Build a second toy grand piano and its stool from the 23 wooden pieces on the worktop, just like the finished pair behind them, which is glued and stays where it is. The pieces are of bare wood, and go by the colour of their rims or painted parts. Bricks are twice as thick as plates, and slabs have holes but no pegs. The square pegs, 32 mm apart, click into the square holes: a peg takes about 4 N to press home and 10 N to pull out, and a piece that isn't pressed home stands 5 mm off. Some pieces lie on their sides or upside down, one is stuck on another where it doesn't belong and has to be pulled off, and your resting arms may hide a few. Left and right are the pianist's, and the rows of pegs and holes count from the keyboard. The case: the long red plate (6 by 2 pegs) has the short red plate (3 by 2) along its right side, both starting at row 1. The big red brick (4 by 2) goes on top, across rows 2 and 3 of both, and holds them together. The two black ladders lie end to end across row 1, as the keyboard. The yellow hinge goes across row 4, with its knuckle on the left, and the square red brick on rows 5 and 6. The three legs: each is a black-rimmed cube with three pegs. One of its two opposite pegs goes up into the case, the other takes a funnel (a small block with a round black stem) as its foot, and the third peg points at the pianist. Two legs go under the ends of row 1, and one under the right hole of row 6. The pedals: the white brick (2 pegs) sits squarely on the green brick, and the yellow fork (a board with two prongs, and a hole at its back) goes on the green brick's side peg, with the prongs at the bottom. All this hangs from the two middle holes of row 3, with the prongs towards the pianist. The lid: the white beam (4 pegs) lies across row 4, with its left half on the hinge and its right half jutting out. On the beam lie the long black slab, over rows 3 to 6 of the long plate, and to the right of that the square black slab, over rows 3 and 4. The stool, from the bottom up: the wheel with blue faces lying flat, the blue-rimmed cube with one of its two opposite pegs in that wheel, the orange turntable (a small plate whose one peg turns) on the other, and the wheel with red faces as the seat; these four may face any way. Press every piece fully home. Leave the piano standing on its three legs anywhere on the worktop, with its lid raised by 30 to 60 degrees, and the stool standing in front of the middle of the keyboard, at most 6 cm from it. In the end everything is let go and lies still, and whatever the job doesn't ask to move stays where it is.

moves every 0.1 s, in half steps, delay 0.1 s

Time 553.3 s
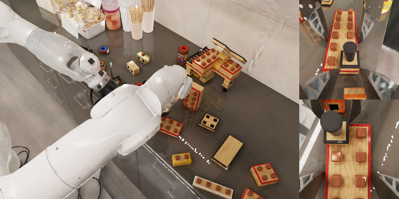C551 R502701383477597511541499591063e488598315 L485696387565570472460500408030e373611420

R504508495 L504472495
R502508494 L501476496500502500490
R498500499499500502490 L491496501
L496498501
L496502501
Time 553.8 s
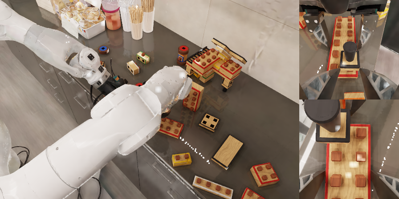C551 R502702383477597510541500591063e488598315 L486691386565570471459500409030e373609419

L496502501
L496502501
L496502501
L496504501
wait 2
R499500502500500500514
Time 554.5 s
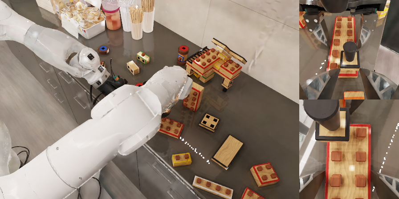C551 R502702383477597510541500591063e488598315 L485691386565570471459500409030e372609419

R499500502500500500513
R500500500500500500510
hold
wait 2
R507476498
R512450496
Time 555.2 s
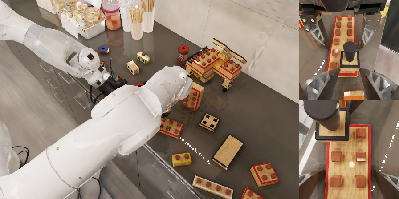C551 R502702383476597510541501591074e488598315 L485691386565570471459500409030e372609419

R517438495
R517438495
R510464497
R504488501
hold
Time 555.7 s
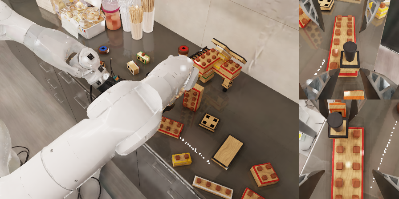C551 R505690382477597510541500591074e488593312 L485691386565570471459500409030e372609419

hold
R520498490 L496494522500492506490
R540496482 L492490542500484511490
R535498485 L495480562502476511490
R513500494 L491480567502472513490
L496482547502480507490
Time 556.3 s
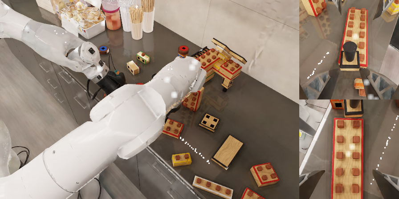C551 R510690380476597511541500591074e489594311 L482690395561576479472496404030e370607419

L495482549502480507490
L491482562500474511490
L498480552500480506490e489504500
L497486552502480505490e491508501
L492488565502472507490
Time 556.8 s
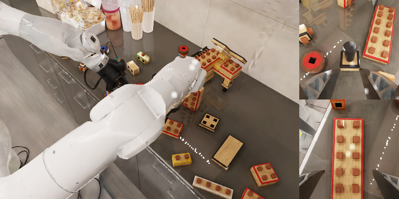C551 R510690379476597511541500591074e489594311 L480687408557582492492495400030e368605419

L493488550502478505490
L495488551502478505490
L491492562502472507490
L496492554503478503490
L495492551504480501490
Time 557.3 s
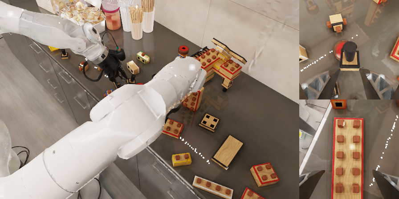C551 R510690379476597510541500591074e489594311 L477686423552585505515497401030e367605419

L493494563505472504490
L495494551503478503490
L495494549504478501490
L490494564506472500490
L495494551504478499490
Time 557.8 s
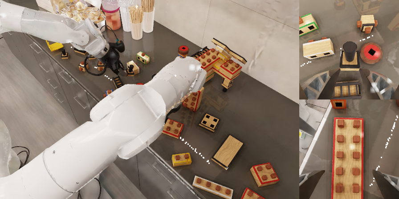C551 R510690379476597510541500591074e489594311 L474686437546586519537501407030e368605419

L493498550504478501490
L489500562506472500490
L491498550504478499490
L491500550504478499490
L490498564508472496490
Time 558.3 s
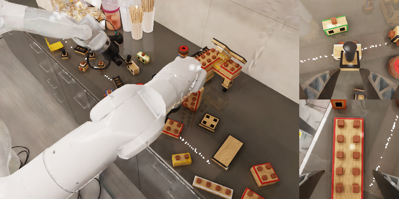C551 R510690379476597510541500591074e489594311 L471685451541586532556504417030e369606419

L491500550507478498490e506516502
L491500550507478498490e506518502
L491496562506472494490
L493494550506478496490
L493496549506480494490
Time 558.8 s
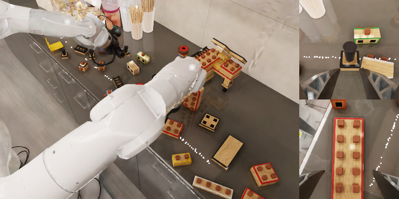C551 R510690379476597510541500591074e489594311 L468686466534582546574507433030e371609420

L493496561509474493490
L488498551508478496490
L493498549509480493490
L491498562510474489490
L489500549506480494490
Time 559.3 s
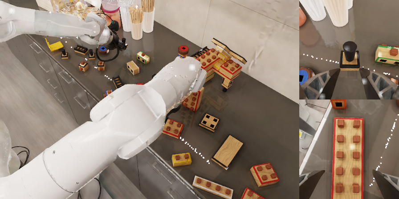C551 R510690379476597510541500591074e489594311 L465686480528576558586507450030e374611419

L494510540507482492490e513528500
L495520543510480491490e515534499
L493526538507482492490
L500508523506490494490
L501512509503492497490
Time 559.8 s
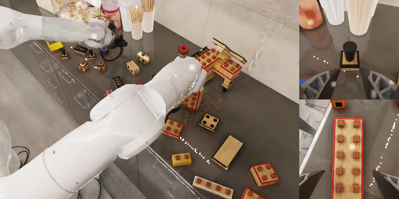C551 R510690379476597510541500591074e489594311 L463690491522570568594503465030e378617419

L502518505503492497490
L501522503503494497490
L501516503503496497490
L501514503503496497490
L501512503
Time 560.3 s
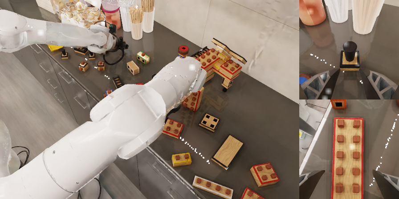C551 R510690379476597510541500591074e489594311 L463694492520568571596502471031e380621419

L501514503501496498490
L501512503
L502510501503498499490
hold
hold
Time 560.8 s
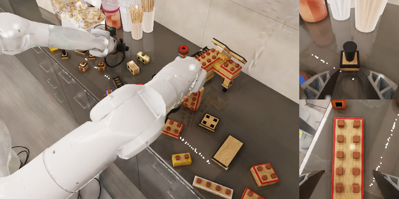C551 R510690379476597510541500591074e489594311 L462697493520567572596501473031e381623418

hold
hold
L503512499499500497490
L504526499
L503522499
L503510499
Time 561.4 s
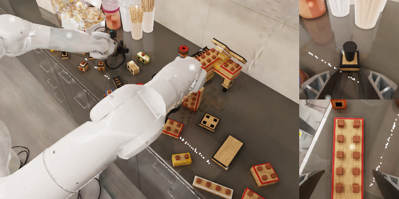C551 R510690379476597510541500591074e489594311 L463701493520567572596500473031e382624418

hold
hold
L500502500501500498514
L500502500501500498514
L498502499500500500512
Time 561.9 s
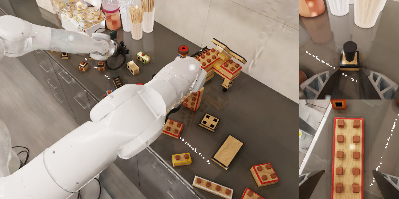C551 R510690379476597510541500591074e489594311 L463702493521566572596499473037e382625418

hold
hold
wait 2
L496478486
L493458472
L496446469
